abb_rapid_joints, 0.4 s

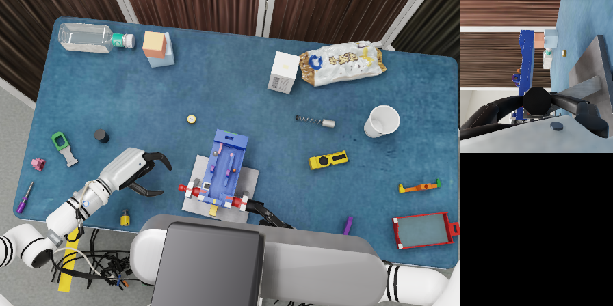R joints 46 -75 21 -125 -153 -34 -125, 295 -70 103, 73 68 0, 1 0 -100, 28, tips -10 75 129, -9 127 135, -15 88 81, -33 87 76, -52 92 73. L joints -28 -75 -2 -93 94 55 -33, 328 153 116, -15 -85 -50, 98 -18 1, 49, tips -7 63 139, -6 133 146, 6 89 89, 23 90 84, 42 97 82. Camera 197 -20 1105, 21 3 -98, 13 -99 0
T_ROB_R: MoveAbsJ [46.0,-75.1,20.8,-124.8,-153.3,-34.1,-125.2], vmax, fine, tool0;
T_ROB_R: g_MoveTo 28.4;
T_ROB_R: Set_thumb [-9.7,75.5,128.8];
T_ROB_R: Set_index [-8.5,126.5,135.2];
T_ROB_R: Set_middle [-15.0,88.0,80.8];
T_ROB_R: Set_ring [-32.8,87.3,75.8];
T_ROB_R: Set_little [-51.9,92.3,72.8];
T_ROB_L: MoveAbsJ [-27.8,-75.3,-2.4,-92.8,93.7,55.5,-33.2], vmax, fine, tool0;
T_ROB_L: g_MoveTo 49.5;
T_ROB_L: Set_thumb [-7.0,63.3,138.9];
T_ROB_L: Set_index [-6.2,132.6,146.4];
T_ROB_L: Set_middle [5.6,88.9,88.8];
T_ROB_L: Set_ring [23.4,89.9,84.1];
T_ROB_L: Set_little [41.9,96.8,81.7];

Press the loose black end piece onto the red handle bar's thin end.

T_ROB_R: g_MoveTo 0.0;
T_ROB_R: Set_thumb [-9.8,75.3,128.8];
T_ROB_R: Set_ring [-32.8,87.3,75.9];
T_ROB_L: MoveAbsJ [-32.0,-67.3,-2.4,-89.7,92.9,50.8,-26.9], vmax, fine, tool0;
T_ROB_L: g_MoveTo 49.3;
T_ROB_L: Set_thumb [-7.0,63.5,138.8];
